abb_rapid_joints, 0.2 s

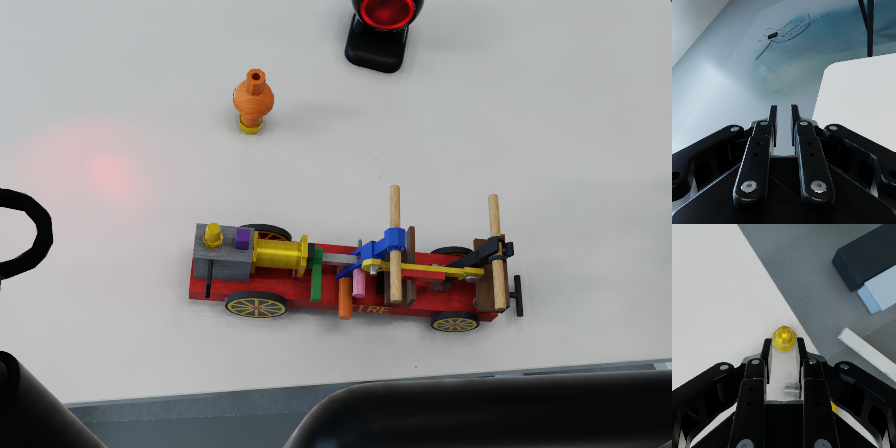R joints 52 -51 9 55 124 -26 24, 447 -535 90, 44 -25 -86, -50 -86 0, 24. L joints -136 43 100 -125 -126 -38 -43, 375 494 302, 75 51 -42, 32 -83 -45, 15. Camera 3 197 883, 41 -18 -89, -9 -98 16
T_ROB_R: MoveAbsJ [52.3,-51.0,9.0,54.8,123.8,-26.1,24.3], vmax, fine, tool0;
T_ROB_R: g_MoveTo 24.1;
T_ROB_L: MoveAbsJ [-136.0,43.2,100.3,-124.9,-126.0,-38.2,-43.1], vmax, fine, tool0;
T_ROB_L: g_MoveTo 15.1;

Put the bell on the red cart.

T_ROB_R: MoveAbsJ [51.8,-50.0,8.7,53.5,123.5,-25.9,23.6], vmax, fine, tool0;
T_ROB_R: g_MoveTo 25.6;
T_ROB_L: g_MoveTo 15.3;
